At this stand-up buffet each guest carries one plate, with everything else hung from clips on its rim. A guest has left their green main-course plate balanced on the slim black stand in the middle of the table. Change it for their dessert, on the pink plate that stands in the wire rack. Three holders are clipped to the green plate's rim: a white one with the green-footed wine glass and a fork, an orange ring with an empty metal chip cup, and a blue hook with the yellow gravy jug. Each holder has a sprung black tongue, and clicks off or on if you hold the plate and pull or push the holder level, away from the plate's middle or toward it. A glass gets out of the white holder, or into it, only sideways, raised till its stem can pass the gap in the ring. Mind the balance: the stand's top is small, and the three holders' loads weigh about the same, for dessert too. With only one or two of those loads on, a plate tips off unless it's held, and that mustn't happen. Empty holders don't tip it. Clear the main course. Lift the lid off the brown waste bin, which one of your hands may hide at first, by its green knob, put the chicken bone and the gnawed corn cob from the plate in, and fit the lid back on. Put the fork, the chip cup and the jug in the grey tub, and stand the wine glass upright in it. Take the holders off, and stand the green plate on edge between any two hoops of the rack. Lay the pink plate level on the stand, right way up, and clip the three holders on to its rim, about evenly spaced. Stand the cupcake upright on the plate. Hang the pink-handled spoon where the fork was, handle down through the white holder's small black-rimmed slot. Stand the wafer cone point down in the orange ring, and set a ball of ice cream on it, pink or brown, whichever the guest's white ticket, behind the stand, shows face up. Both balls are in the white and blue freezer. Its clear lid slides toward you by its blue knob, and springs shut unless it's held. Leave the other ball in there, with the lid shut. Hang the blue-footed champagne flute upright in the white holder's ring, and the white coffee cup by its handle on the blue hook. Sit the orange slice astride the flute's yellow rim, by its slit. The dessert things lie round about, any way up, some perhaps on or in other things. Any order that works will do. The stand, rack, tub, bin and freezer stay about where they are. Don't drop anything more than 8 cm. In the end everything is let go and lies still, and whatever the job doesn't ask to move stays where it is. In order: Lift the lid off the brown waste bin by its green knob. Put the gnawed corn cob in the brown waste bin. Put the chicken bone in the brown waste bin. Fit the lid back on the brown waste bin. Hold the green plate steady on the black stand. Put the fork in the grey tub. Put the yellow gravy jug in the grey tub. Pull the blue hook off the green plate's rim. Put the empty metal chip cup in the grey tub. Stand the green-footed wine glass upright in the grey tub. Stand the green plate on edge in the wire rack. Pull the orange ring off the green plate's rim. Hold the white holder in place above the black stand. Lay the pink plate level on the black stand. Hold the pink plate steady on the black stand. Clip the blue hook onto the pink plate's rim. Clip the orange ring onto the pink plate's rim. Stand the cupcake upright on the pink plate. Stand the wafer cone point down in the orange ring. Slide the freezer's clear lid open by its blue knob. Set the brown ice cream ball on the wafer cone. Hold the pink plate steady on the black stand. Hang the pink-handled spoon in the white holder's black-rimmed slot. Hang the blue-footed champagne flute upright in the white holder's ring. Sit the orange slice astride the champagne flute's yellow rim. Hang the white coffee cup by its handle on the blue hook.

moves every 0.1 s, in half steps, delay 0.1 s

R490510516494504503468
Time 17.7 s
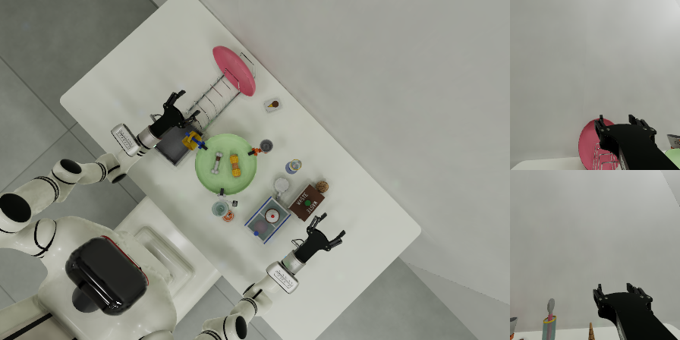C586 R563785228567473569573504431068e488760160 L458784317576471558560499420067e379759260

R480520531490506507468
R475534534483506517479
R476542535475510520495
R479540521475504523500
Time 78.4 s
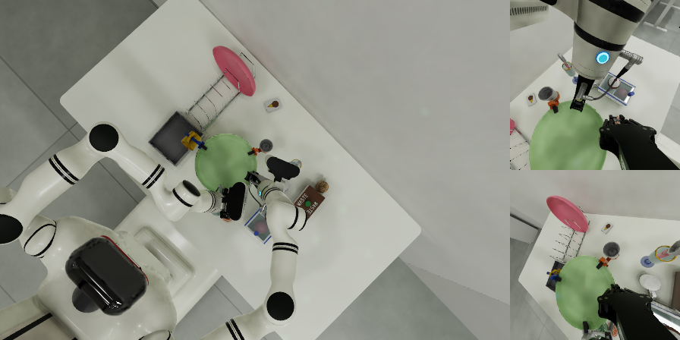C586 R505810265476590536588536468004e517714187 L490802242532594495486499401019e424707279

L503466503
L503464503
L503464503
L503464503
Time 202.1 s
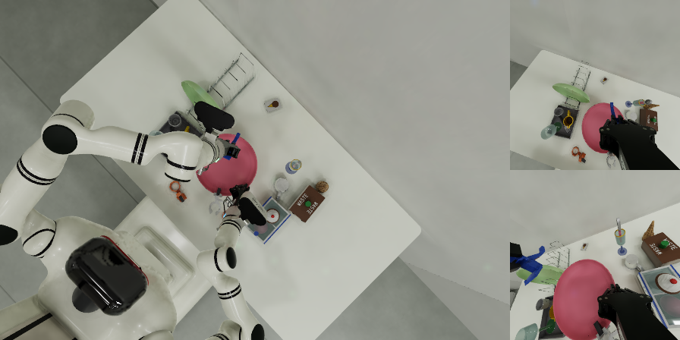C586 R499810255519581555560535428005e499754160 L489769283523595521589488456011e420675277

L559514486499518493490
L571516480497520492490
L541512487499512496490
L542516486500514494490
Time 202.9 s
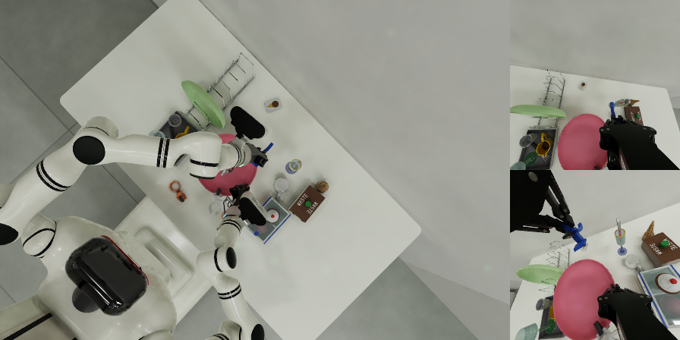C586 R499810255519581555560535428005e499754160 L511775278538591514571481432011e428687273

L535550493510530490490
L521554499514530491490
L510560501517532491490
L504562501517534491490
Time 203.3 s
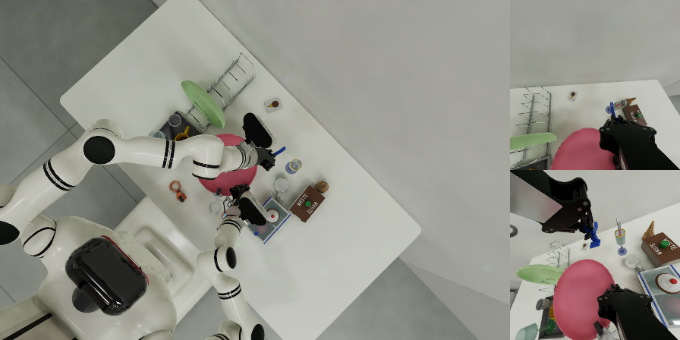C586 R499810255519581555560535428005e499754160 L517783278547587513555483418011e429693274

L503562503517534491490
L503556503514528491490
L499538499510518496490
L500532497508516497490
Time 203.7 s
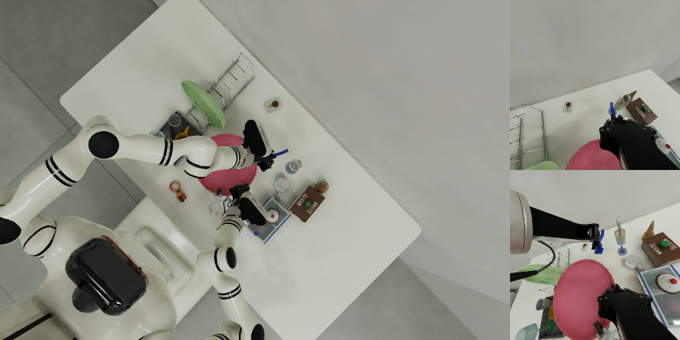C586 R499810255519581555560535428005e499754160 L518794279554583512536490407011e427699277

L504530499508518494490
L499532501507514496490
L500524500506512497490
L501520496506510497490
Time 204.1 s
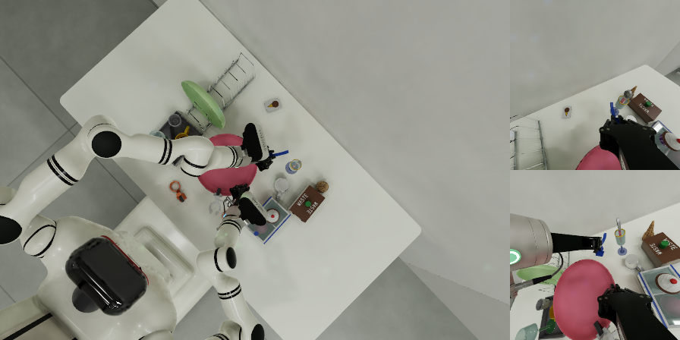C586 R499810255519581555560535428005e499754160 L519799279558581511525495403011e426703278

L500518500506508497490
L499520499504510499490
L500520497504510499490
L500518500503506497490
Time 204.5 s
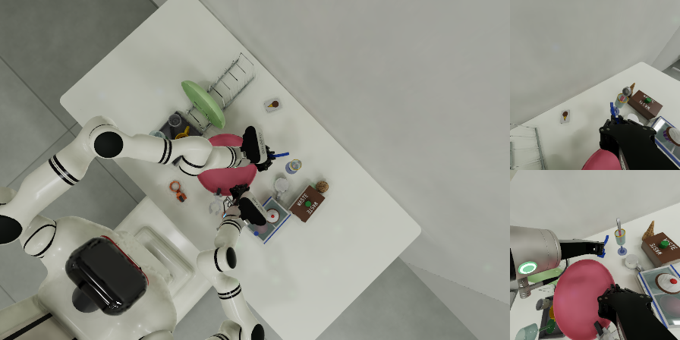C586 R499810255519581555560535428005e499754160 L519802279561579510518498402011e425706278

L499510499
L499506499
hold
hold
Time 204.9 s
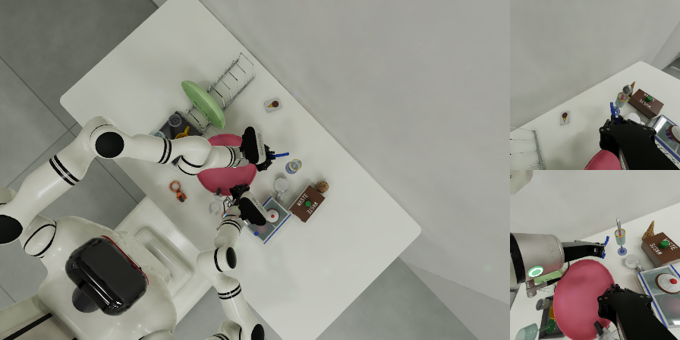C586 R499810255519581555560535428005e499754160 L519804279562578510517499401011e425707278

L492502494503500500490
L484500493
L479498493506504500490
L476496501
L475500500
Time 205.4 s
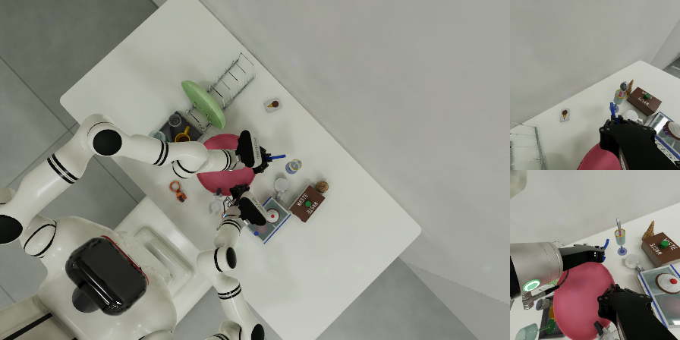C586 R499810255519581555560535428005e499754160 L516804277562578511517500401011e424706279

L477498503
L486500503
L487500501
L486502500
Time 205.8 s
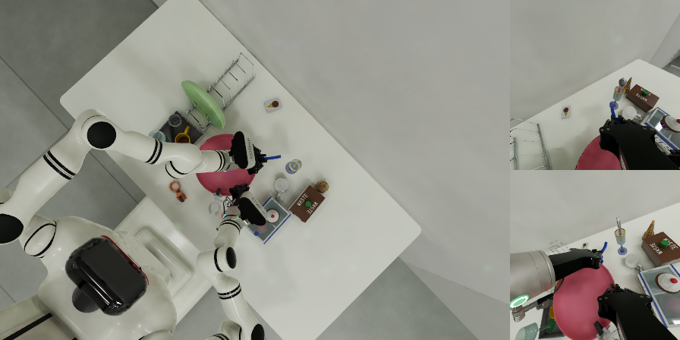C586 R498810255519581555560535428005e499754160 L512803277562578511516501401011e421706282

L483502500
L484504501
L484504501
L494502503
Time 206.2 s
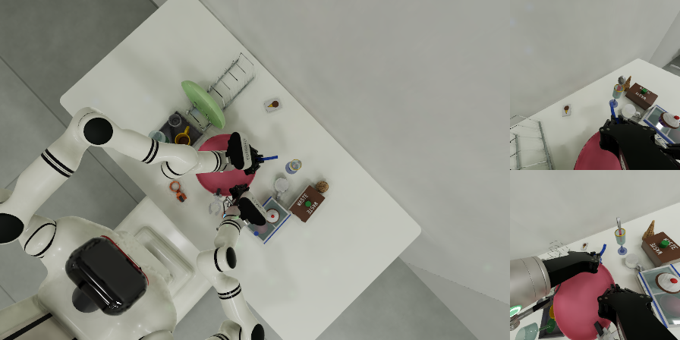C586 R498810255518581555560535428005e499754160 L510803277562578511516501401011e419706284

L503500503
L504500501
hold
hold
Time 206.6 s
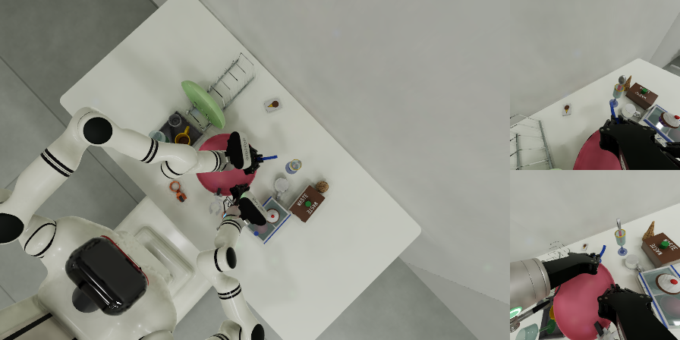C586 R499809256519581556560535428005e499754160 L510803277562578511516501401011e419706284

hold
L500502500500500500514
L500500500500500500511
L499500501500500500509
hold
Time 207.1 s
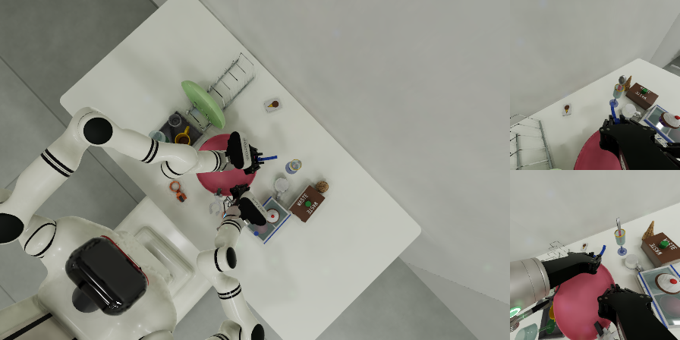C586 R499810255519581555560535428005e499754160 L510804277562578511516501401021e419706284

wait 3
L490486499
L479474496
L458450497501506504500
L439436499503512511500
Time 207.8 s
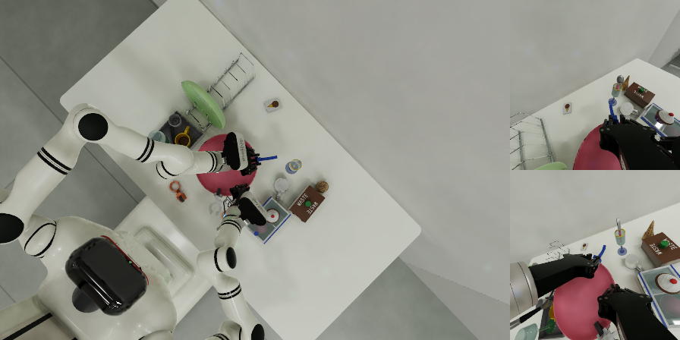C586 R499810255519581555560535428005e499754160 L506800275561579510515501401021e417702286

L429426500504520516500
L422426496504524518500
L426444494500522514500
L438462492499520510500
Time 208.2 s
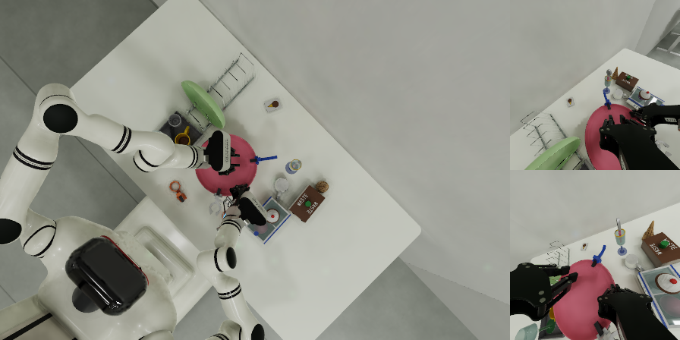C586 R499810255519581555560535428005e499754160 L490788274552585503497505400021e411682288

L442478493499518507500
L442486487497518503500
L434494485496520504500
L434500485497520506500
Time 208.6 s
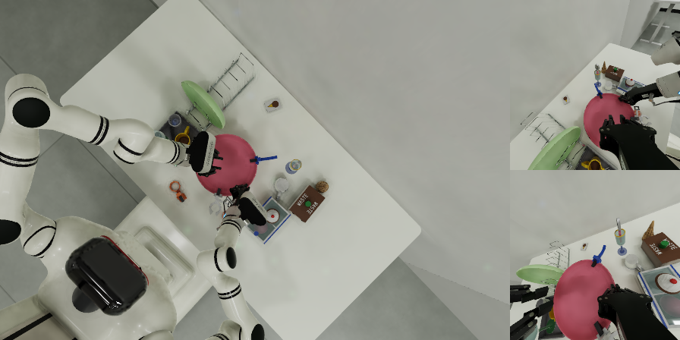C586 R499810255519581555560535428005e499754160 L477784271548588494480504402021e402673289

L439504482496520504500
L435514480496524504500
L445514485494518503500
L452526483496518501500
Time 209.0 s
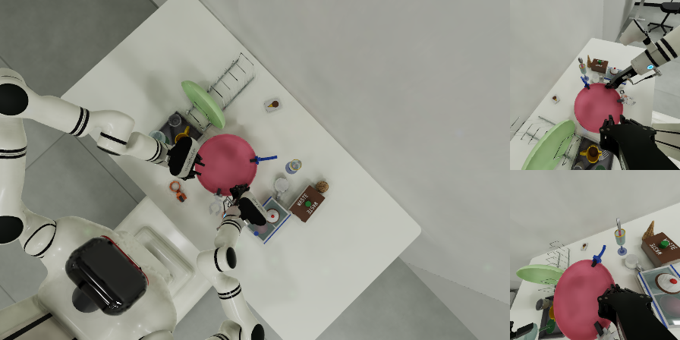C586 R499810255519581555560535428005e499754160 L464785267543589484462502407021e392675294

L452538477496524501500
L459534479497520503500
L469542477496518501500
L473552476499526499500
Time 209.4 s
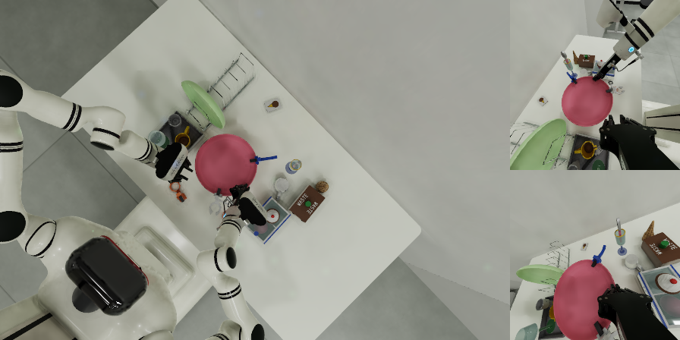C586 R499810255519581555560535428005e499754160 L455792264539589476447501415021e386683297

L470556476496520501500
L475556475494520500500
L473560473494524500500
L472558472496522501500
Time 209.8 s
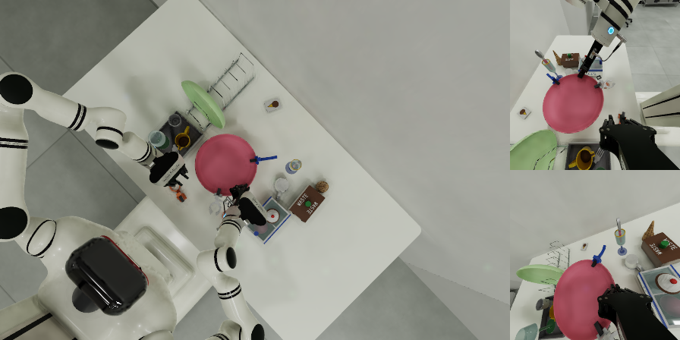C586 R499810255519581555560535428005e499754160 L449803260535588469432501426021e383694300

L476554473496518501500
L480548477496518499500
L483540480496514499500
L487532482497510500500
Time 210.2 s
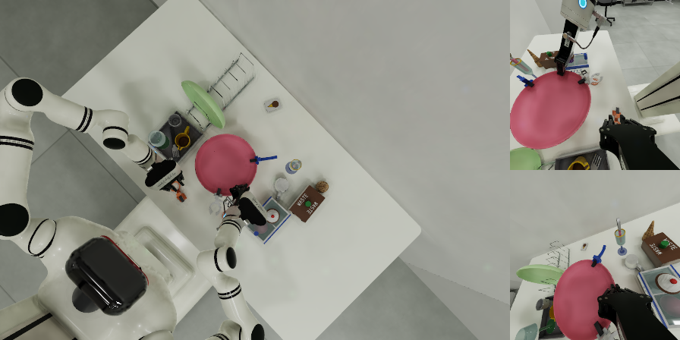C586 R499810255519581555560535428005e499754160 L444814255530588462422500437021e382706300

L491524486497510500500
L496514493499506501500
L496512493499502501500
L497512492499506499500
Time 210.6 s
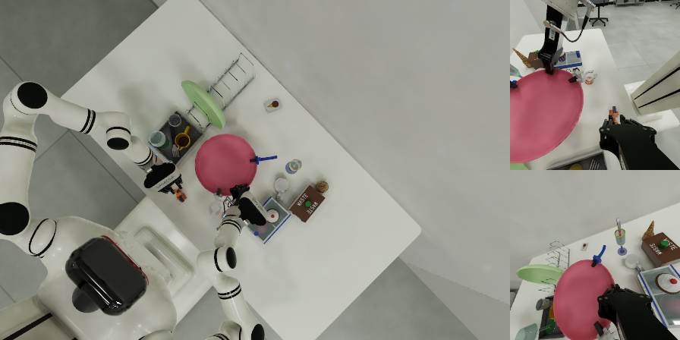C586 R499810255519581555560535428005e499754160 L442818253527587460419499442021e381711299

L494514492
L496512493500504500500
L497512494500506500500
L496514493499506499500
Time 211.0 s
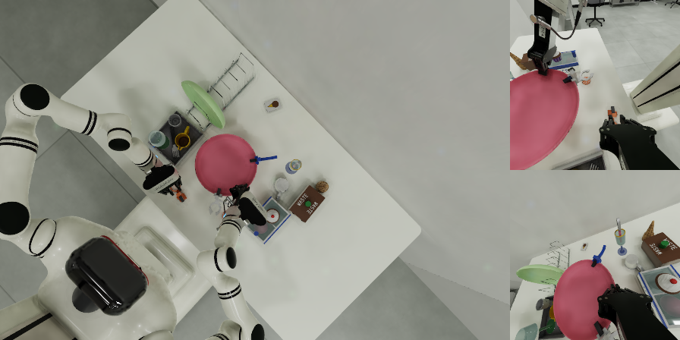C586 R499810255519581555560535428005e499754160 L441821252526587459416499446021e381713299

L499510493
L499504496
hold
hold
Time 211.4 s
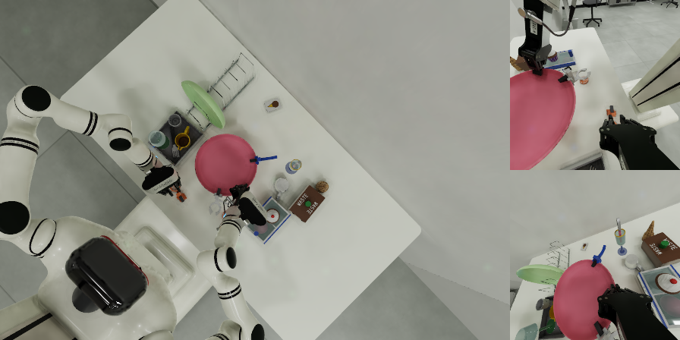C586 R499810255519581555560535428005e499754160 L440823252526587458415499447021e381715298

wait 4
L504512493
L507522487500500503500
L507526484
L510524487
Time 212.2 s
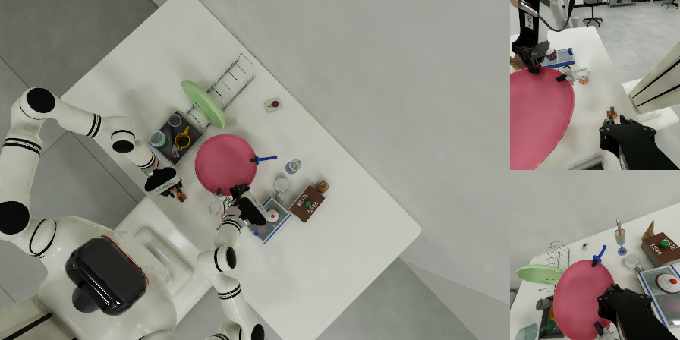C586 R499810255519581555560535428005e499754160 L441826250525587458415498447021e383718297

L506516492
L503510494
L501508499501500499492
L501506499500500500492
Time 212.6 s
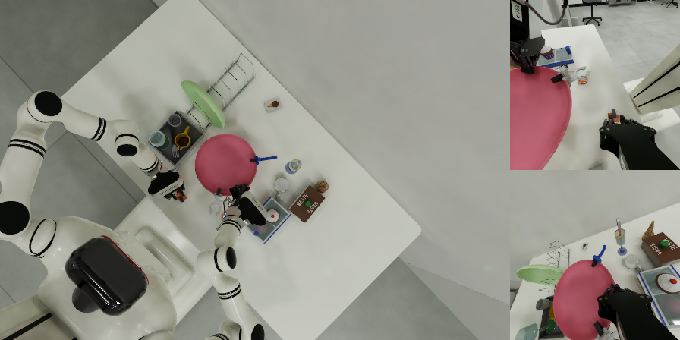C586 R499810255519581555560535428005e499754160 L443828249525587458415499447019e384720297

L499504499500500500481
L500502497500500500485
L500500500500500500489
L499500499500500500489
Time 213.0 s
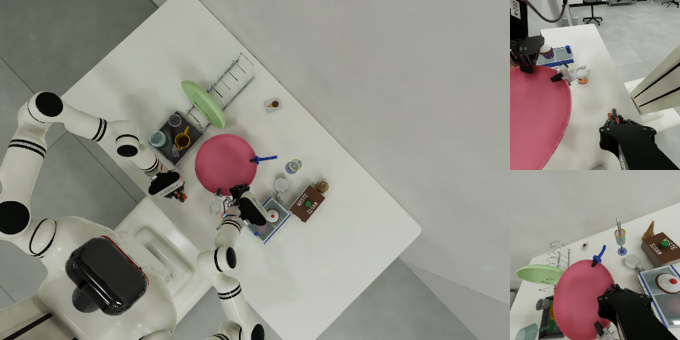C586 R499810255519581555560535428005e499754160 L442829249525587458415499447011e384720296

L499500499500500500490
L500492500
L500482500
L500464503
L500450506
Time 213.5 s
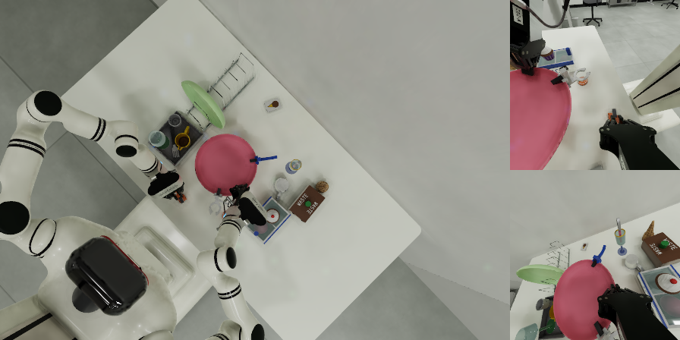C586 R499810255519581555560535428005e499754160 L442826248525587457415498447011e384718297

L501460507
L503472506
L500486503
L501494504
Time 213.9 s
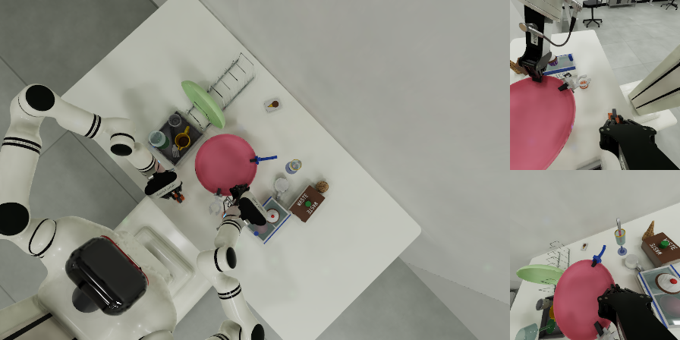C586 R499810255519581555560535428005e499754160 L442820248525587458415498447011e384713299

hold
hold
hold
hold
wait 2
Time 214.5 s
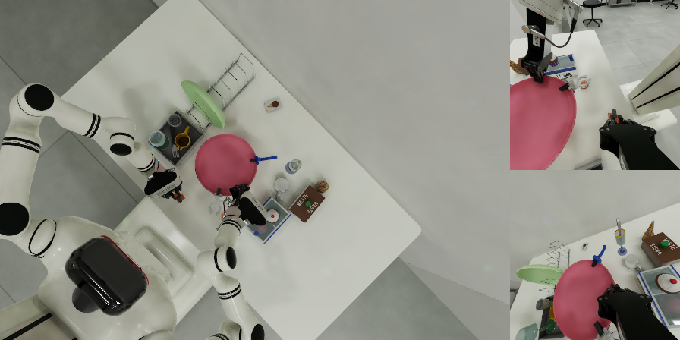C586 R499810255519581555560535428005e499754160 L442819249525587458415499447011e384712299

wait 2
L503484506494502506490
L506470511490504510490
L516454535487502516490
L514444548484502518490
L518454558490496510490
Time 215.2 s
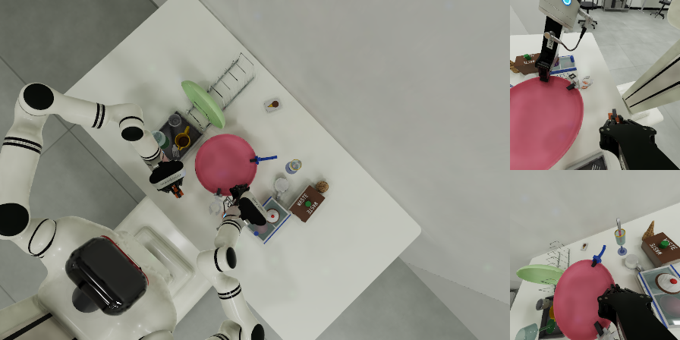C586 R499810255519581555560535428005e499754160 L444812254516586451414488450011e386711299

L510472561496494504490
L506482565500492503490
L509480568501492501490
L509480568500492500490
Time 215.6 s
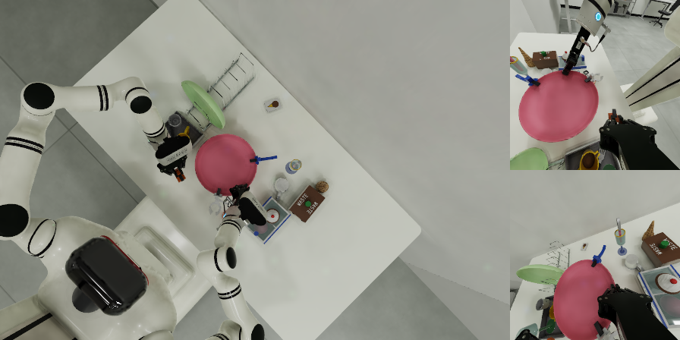C586 R499810255519581555560535428005e499754160 L446805269516585450417484447011e388710299

L509480571500492500490
L506490540
L510494535501494499490
L516492549503490497490
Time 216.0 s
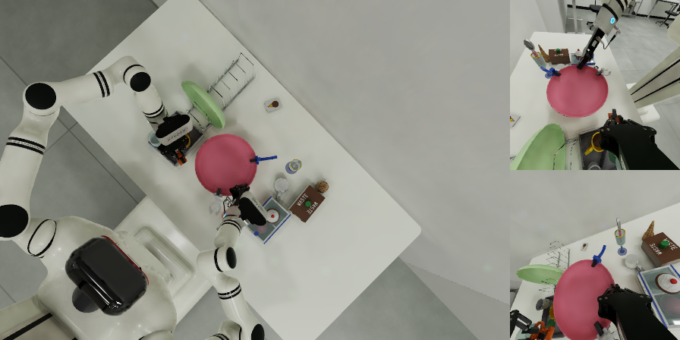C586 R499810255519581555560535428005e499754160 L448802280518585451419485443011e390709298

L517492559506488497490
L524500541506490494490
L525508531507490493490
L524510527507490493490
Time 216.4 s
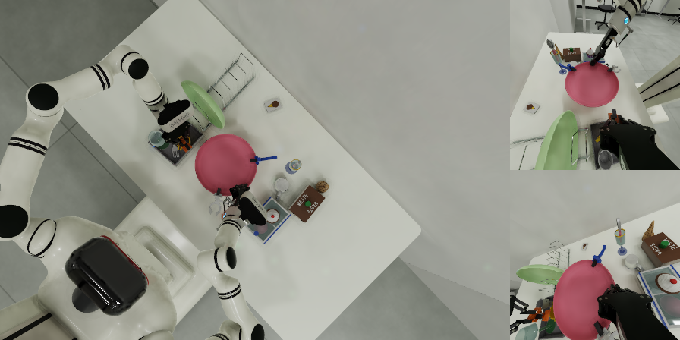C586 R499810255519581555560535428005e499754160 L452801290525586456423490437011e391710298

L517510523506490494490
L513508518504492496490
L506506511
L506504508504496499490
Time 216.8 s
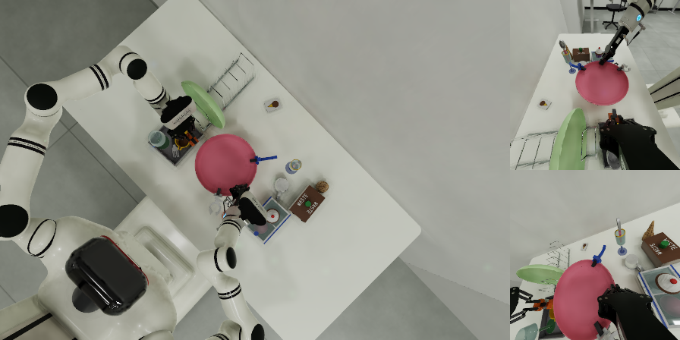C586 R499810255519581555560535428005e499754160 L455803294530587461426495433011e390710298

L508506508503496497490
L507506513503496497490
L507508513503494497490
L510508507503494497490
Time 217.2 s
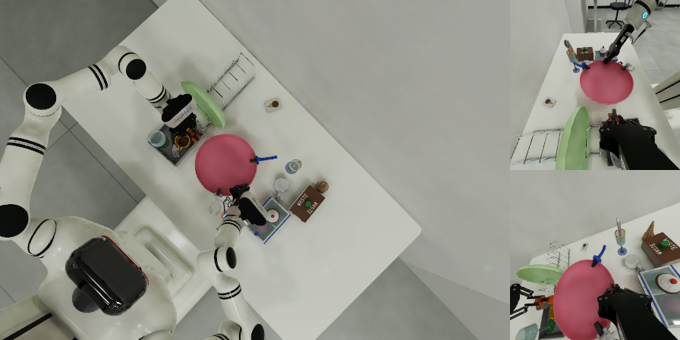C586 R499810255519581555560535428005e499754160 L458803296534587464428499430011e389711298

L504506507
L500504506
L499502504
hold
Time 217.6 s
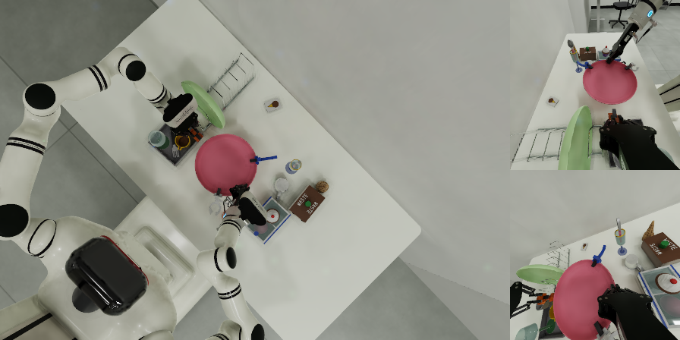C586 R499810255519581555560535428005e499754160 L458804297535587465429500429011e389711298

hold
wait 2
L504502493503500500490
L508500486506502497490
L514498483
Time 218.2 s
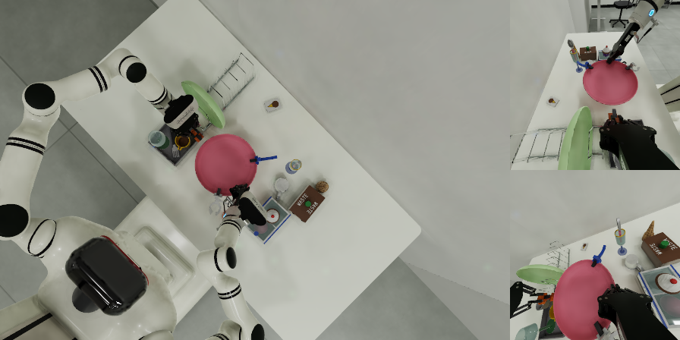C586 R499810255519581555560535428005e499754160 L459804295535587466429501429011e389710298

L513500487
L516500484
L516502484
L510502490
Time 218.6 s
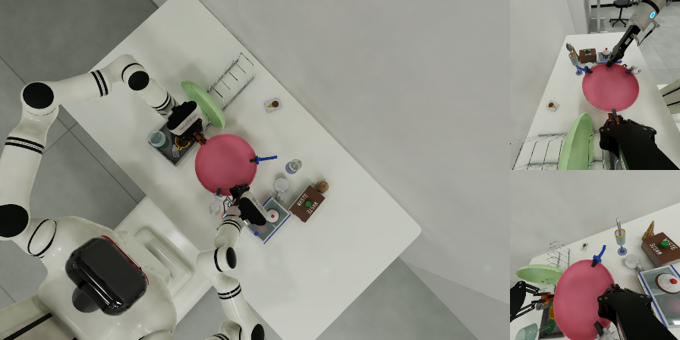C586 R499810255519581555560535428005e499754160 L462803293536587467429503429011e389709299

L507502490
L508502489
L510502487
L510502487
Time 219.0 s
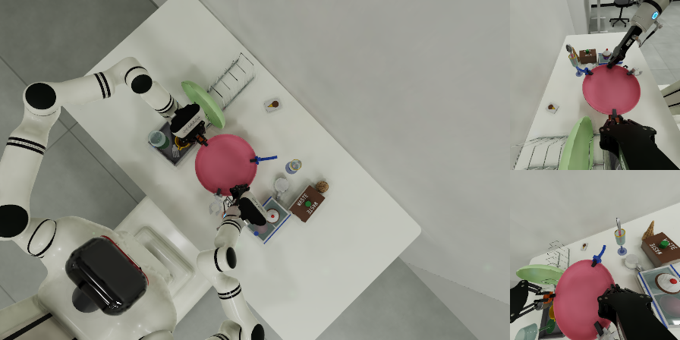C586 R499810255519581555560535428005e499754160 L464804291536587468429503429011e390709298

L507502487
L501500493
L499500499
hold
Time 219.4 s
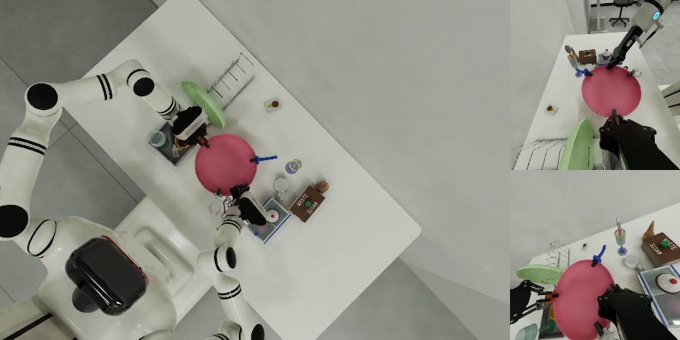C586 R499810255519581555560535428005e499754160 L465804290536588468429503430011e391709298

hold
hold
hold
L500500500499500501514
L500500500499500501511
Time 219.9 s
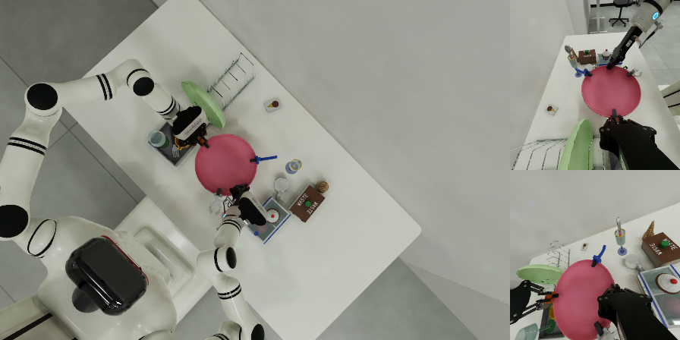C586 R499810255519581555560535428005e499754160 L465804290536588467429503430012e390710298

L501498499500500500509
hold
hold
L499500504
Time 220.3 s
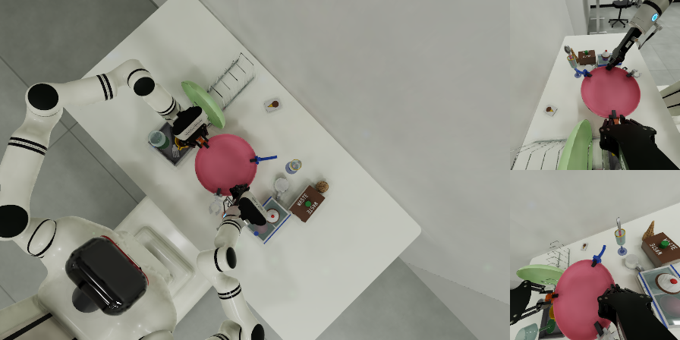C586 R499810255519581555560535428005e499754160 L465804289535587467429502430021e391709298

hold
L493484507
L487470513
L477462520500490497500
L467462524499480496500
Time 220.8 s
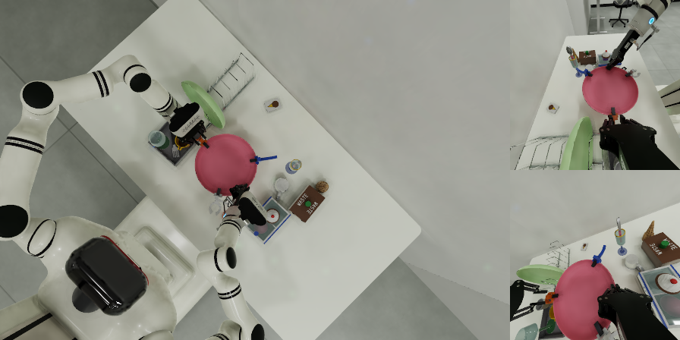C586 R499810255519581555560535428005e499754160 L463800291536587467430502429021e388707299

R500500500500500500514 L459472533499470496500
R500500500500500500511 L460480534497464494500
R499490493500500500508 L458484531499464493500
R494478486 L456486533500462494500
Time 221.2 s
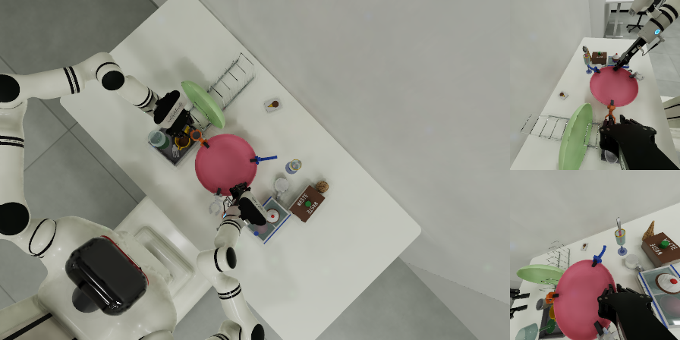C586 R498809255518581556560535429014e499753160 L455794298547585476450503413021e372700300

R500470469497496497500 L466488525499470496500
R506466458496492496500 L473492518500480497500
R527478453493482490540 L487496507499490499500
R540494452490474484540 L494500503
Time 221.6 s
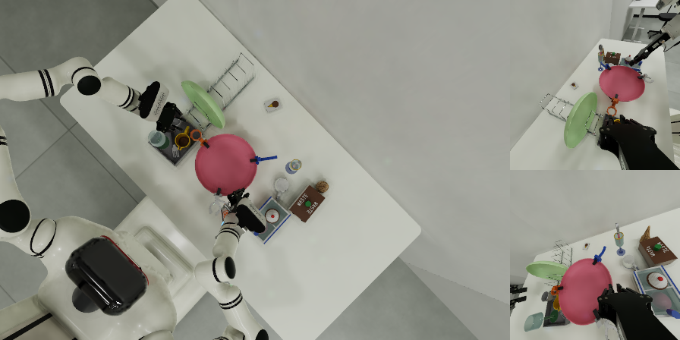C586 R498802249516582556568532433026e503750156 L449792302552584484465504407021e363697299

R547498450490474484540
R547496450490472484521e551438449
R549498450490472484509e548432452
R549498450489470483500
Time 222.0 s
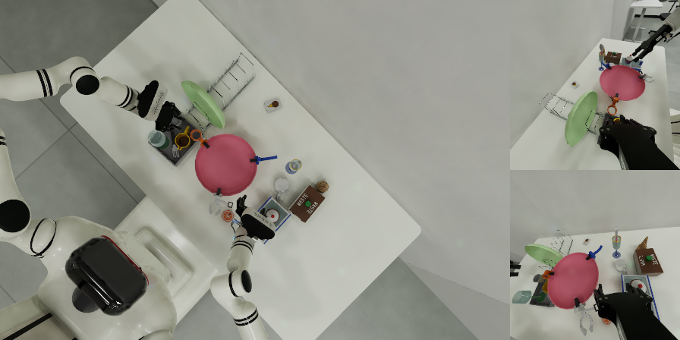C586 R507802240514583554584519449066e512740146 L449792302552584484465503406021e363696299

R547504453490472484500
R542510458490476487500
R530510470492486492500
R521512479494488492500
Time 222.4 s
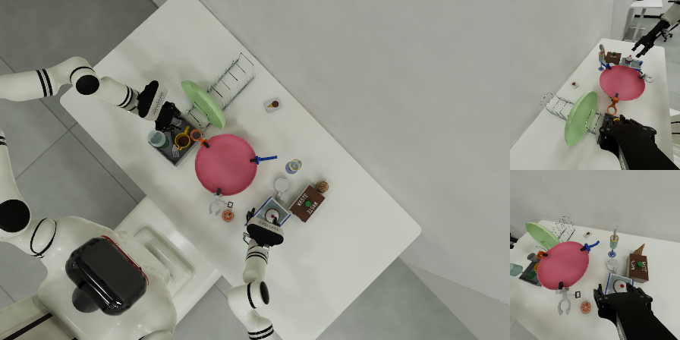C586 R513803233512585551592509463066e517730139 L449792302552584483465503406021e363697299

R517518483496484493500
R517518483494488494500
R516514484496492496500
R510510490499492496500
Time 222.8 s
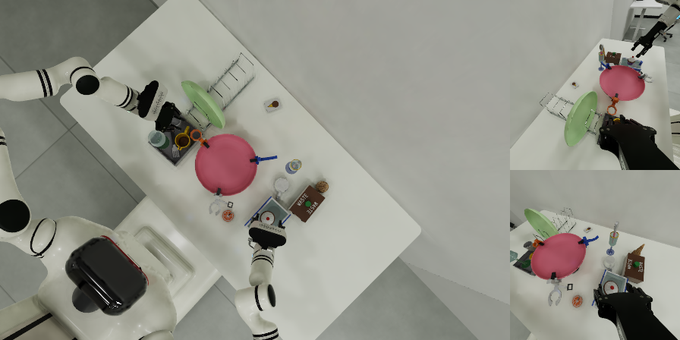C586 R516805230511586549596503472066e518727137 L449792302552584483465503406021e363697299

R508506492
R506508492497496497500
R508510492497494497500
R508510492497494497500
